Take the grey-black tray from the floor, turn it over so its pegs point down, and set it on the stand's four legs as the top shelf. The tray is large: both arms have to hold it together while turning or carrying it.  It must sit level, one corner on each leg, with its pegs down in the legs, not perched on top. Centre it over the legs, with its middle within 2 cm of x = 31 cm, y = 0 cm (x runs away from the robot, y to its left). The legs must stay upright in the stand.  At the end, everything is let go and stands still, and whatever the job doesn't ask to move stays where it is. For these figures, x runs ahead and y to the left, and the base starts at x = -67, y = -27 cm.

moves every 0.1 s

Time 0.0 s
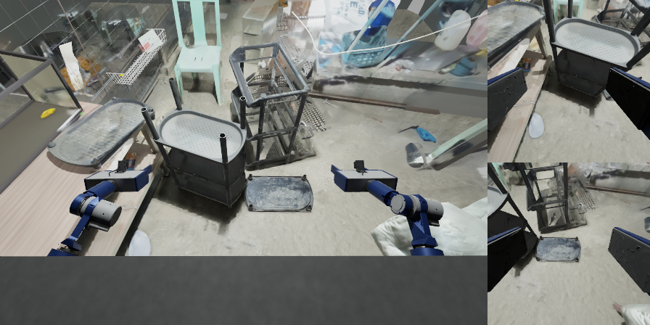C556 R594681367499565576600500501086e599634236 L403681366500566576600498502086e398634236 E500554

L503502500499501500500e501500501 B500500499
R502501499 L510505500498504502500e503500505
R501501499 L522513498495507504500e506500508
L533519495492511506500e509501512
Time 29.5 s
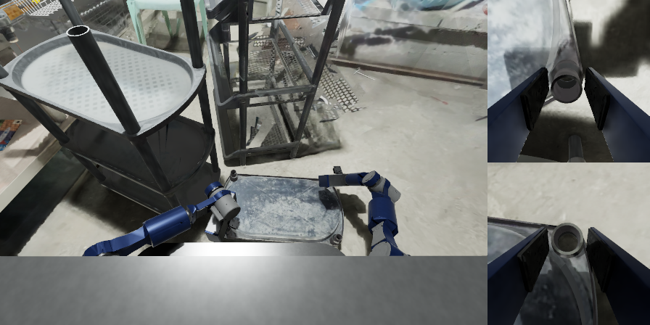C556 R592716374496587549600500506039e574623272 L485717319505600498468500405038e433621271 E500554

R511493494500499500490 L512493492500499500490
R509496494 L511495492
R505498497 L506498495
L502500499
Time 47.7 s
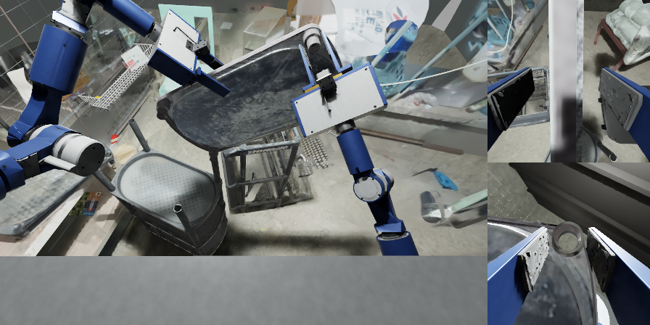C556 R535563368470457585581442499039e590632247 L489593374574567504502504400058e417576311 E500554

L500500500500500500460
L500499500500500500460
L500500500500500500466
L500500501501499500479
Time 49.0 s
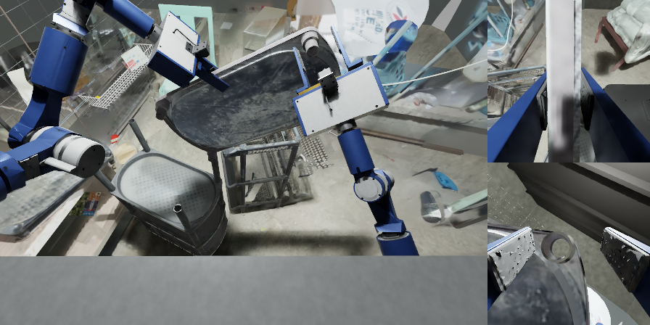C556 R536562367470456585582443499070e590632247 L488595374573568505502504400022e417577310 E500554

R499501500
hold
hold
R503506490
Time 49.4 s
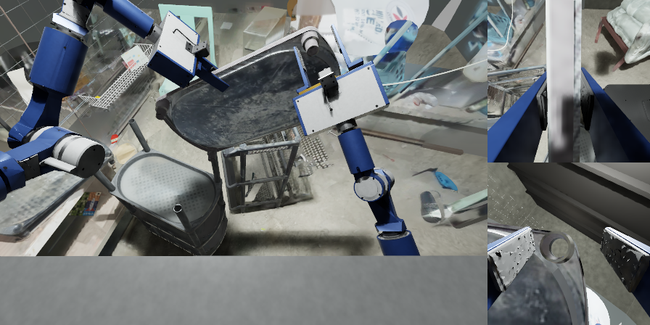C556 R536562367470455584582443499070e592632246 L488594374573568505502504400022e417577311 E500554

R505511480
R514512480497499499500
R523511483494497497500
R528507490485491493500
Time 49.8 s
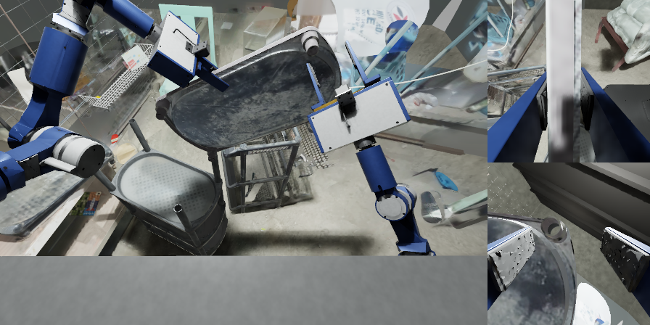C556 R543567359465463586580440507070e600632240 L489594374573568505502504400022e417577311 E500554

R529504496477486489500
R525502496475484487500
R524502497475484486500e566470570
R519500497476484486500
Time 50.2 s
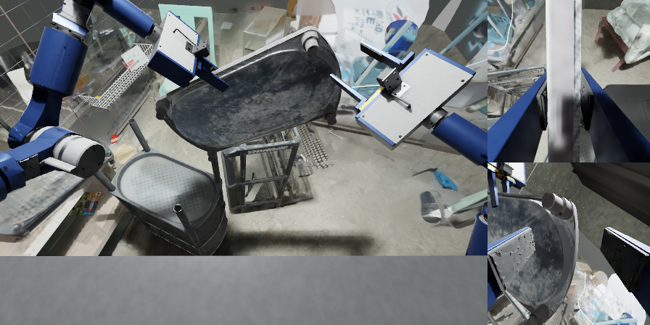C556 R553568357441504581562438548070e618624259 L489594374573568505502504400022e417577311 E500554

R516499498477483487500
R512499503477483487500
R510499508476484487500
R507501514476484488500
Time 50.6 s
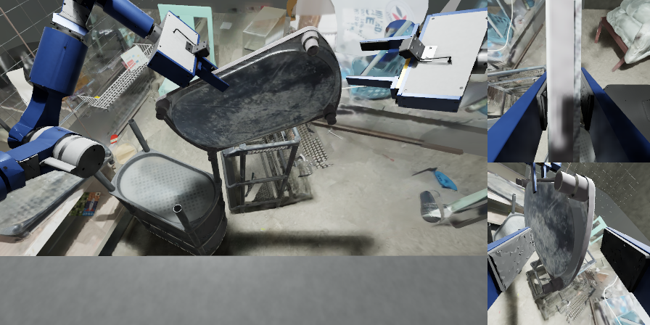C556 R557570360428543554534454582070e634596285 L489594374573568505502504400022e417577310 E500554

R507502521476484488500
R506505525476484488500
R505506527476484488500
R500517525479487489500
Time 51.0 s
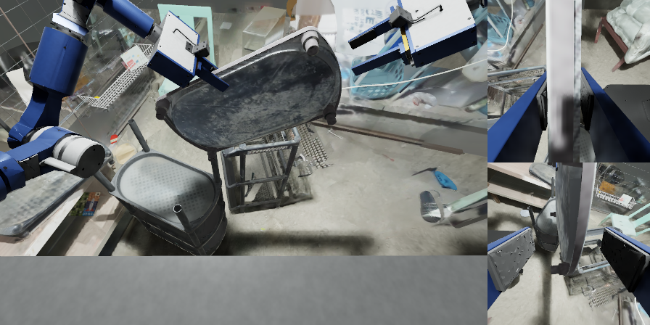C556 R560574370429569516506483598070e625569304 L489594374573568505502504400022e417577310 E500554

R496525522482490491500
R485528512491495496500
R475525503
R478526501
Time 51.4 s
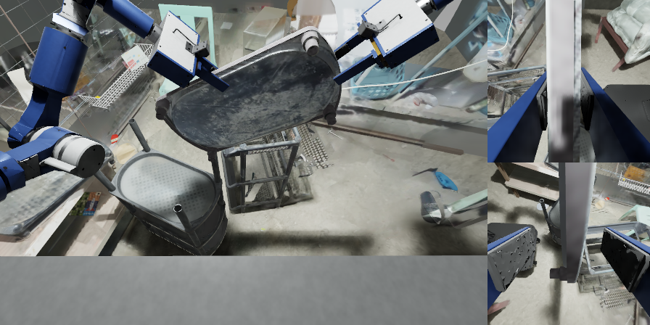C556 R553586374433574502497494600070e614560310 L489594374573568505502504400022e417577310 E500554

R481522501
R490511501
R499503501
R502501501
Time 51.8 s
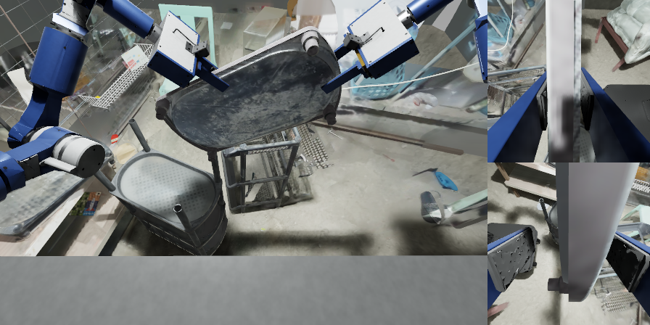C556 R548591374433574502497495600070e612564310 L489594374573568505502504400022e417577310 E500554

hold
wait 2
R501500501500501499460
R500500501500501499460
R500500500500500500460
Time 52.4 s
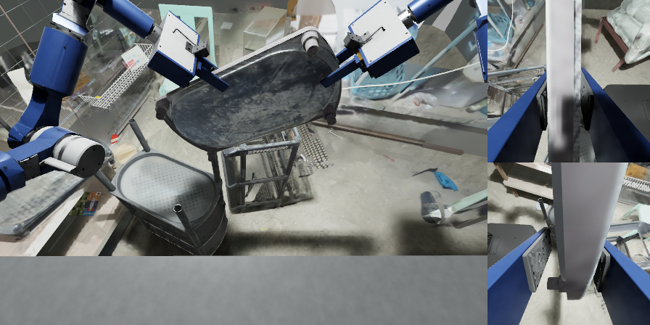C556 R549591375433574503498494600028e612564310 L489594374573568505502505400022e417577310 E500554

R500500500500500500466
R500500500500500500479
R500499500500500500478
R500500500500500500478
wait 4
R493497494505500500490 L493497495505500500490
R487494488511500500490 L487495489511500500490
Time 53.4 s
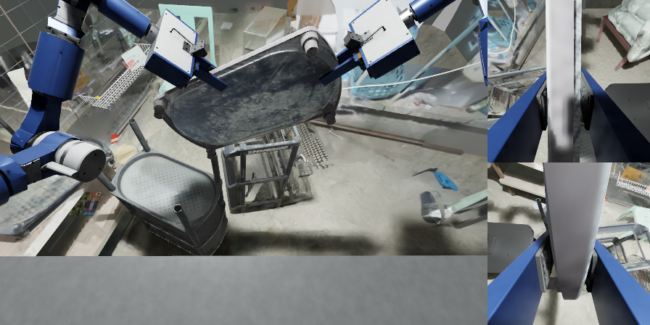C556 R547589373433574507498488599022e615568308 L487593372573568509502511401022e415581309 E500554

R483496483516500500490 L483498485515500500490
R482499480518500500490 L480499483518500500490
R482505477521500500490 L480506479521500500490
R480509474525500500490 L480511476524501500490
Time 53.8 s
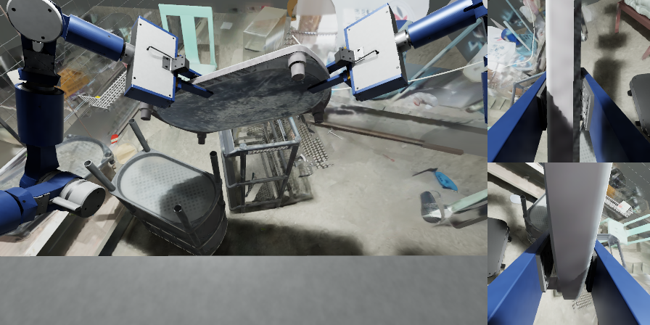C556 R538589364433568529498459591022e623585299 L478593364573562529502541409022e409600299 E500554

R484518473525501500490 L483518475525501500490
R487523473525501500490 L486524476525500501490
R490532473525500500490 L490533475524500501490
R493538475525500500490 L493537476525501500490
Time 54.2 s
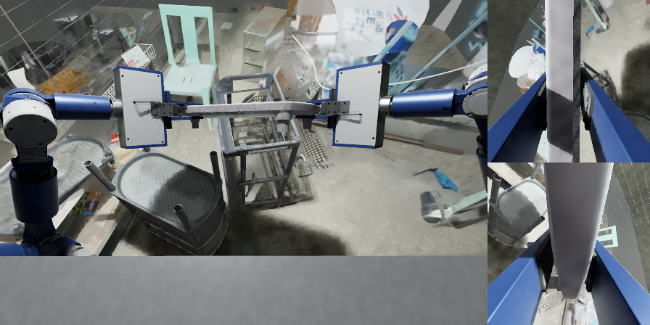C556 R533600353433551554499427568022e632604279 L473603355573546550501573432022e403622274 E500554

R498545475525501500490 L496545477524501500490
R501550476525501500490 L500550478524500500490
R504554478522501500490 L503553479522500500490
R506555480521501500490 L505554480521500500490
